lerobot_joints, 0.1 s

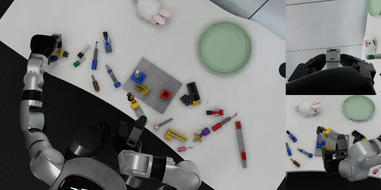R joints -105 -40 62 -35 -50 -74 39, 252 -15 281, 99 12 -1, -2 10 -100, 23, tips -10 59 134, -11 91 131, -47 33 64. L joints -17 45 10 43 50 -7 -16, 310 376 34, 3 -17 -99, 98 20 0, 28, tips 6 64 124, 8 100 132, 44 39 55. Camera 242 -26 1392, 6 4 -100, 50 -87 0
{"right_j1.pos": -105.2, "right_j2.pos": -40.1, "right_j3.pos": 62.1, "right_j4.pos": -35.0, "right_j5.pos": -49.7, "right_j6.pos": -74.2, "right_j7.pos": 39.0, "right_grip.pos": 24, "right_thumb_x.pos": -10.0, "right_thumb_y.pos": 58.8, "right_thumb_z.pos": 133.7, "right_index_x.pos": -10.6, "right_index_y.pos": 90.8, "right_index_z.pos": 131.4, "right_middle_x.pos": -46.7, "right_middle_y.pos": 32.7, "right_middle_z.pos": 64.2, "left_j1.pos": -17.5, "left_j2.pos": 45.4, "left_j3.pos": 9.6, "left_j4.pos": 42.7, "left_j5.pos": 49.7, "left_j6.pos": -7.4, "left_j7.pos": -15.6, "left_grip.pos": 29, "left_thumb_x.pos": 5.6, "left_thumb_y.pos": 63.5, "left_thumb_z.pos": 124.4, "left_index_x.pos": 8.1, "left_index_y.pos": 100.0, "left_index_z.pos": 131.5, "left_middle_x.pos": 44.0, "left_middle_y.pos": 38.6, "left_middle_z.pos": 54.9}

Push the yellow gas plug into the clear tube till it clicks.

{"right_j1.pos": -105.2, "right_j2.pos": -40.1, "right_j3.pos": 62.1, "right_j4.pos": -35.0, "right_j5.pos": -49.7, "right_j6.pos": -74.2, "right_j7.pos": 39.0, "right_grip.pos": 0, "right_thumb_x.pos": -10.0, "right_thumb_y.pos": 59.1, "right_thumb_z.pos": 133.6, "right_index_x.pos": -10.8, "right_index_y.pos": 91.4, "right_index_z.pos": 131.5, "right_middle_x.pos": -46.7, "right_middle_y.pos": 32.7, "right_middle_z.pos": 64.2, "left_j1.pos": -18.9, "left_j2.pos": 44.0, "left_j3.pos": 8.6, "left_j4.pos": 46.5, "left_j5.pos": 50.7, "left_j6.pos": -8.0, "left_j7.pos": -12.7, "left_grip.pos": 25, "left_thumb_x.pos": 5.6, "left_thumb_y.pos": 63.5, "left_thumb_z.pos": 124.4, "left_index_x.pos": 8.1, "left_index_y.pos": 100.2, "left_index_z.pos": 131.6, "left_middle_x.pos": 44.0, "left_middle_y.pos": 38.6, "left_middle_z.pos": 54.9}
